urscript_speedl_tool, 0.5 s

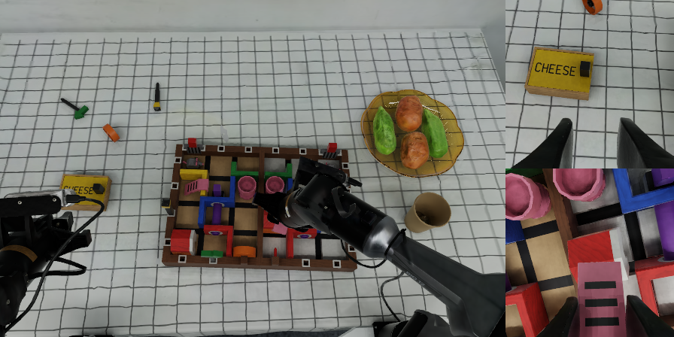R 72 716 237, -13 96 24, 95 19 -26, 25. L -310 631 194, -5 74 67, 100 -1 8, 24. Camera 866, 2 91 42, 100 -2 0

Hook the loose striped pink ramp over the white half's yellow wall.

speedl(in_tool([0.116, 0.052, 0.012, -0.15, 0.01, 1.09]), a=5) # right
rq_move(255) # right
speedl(in_tool([0.000, 0.000, 0.000, 0.00, 0.00, 0.00]), a=5) # left
rq_move(196) # left
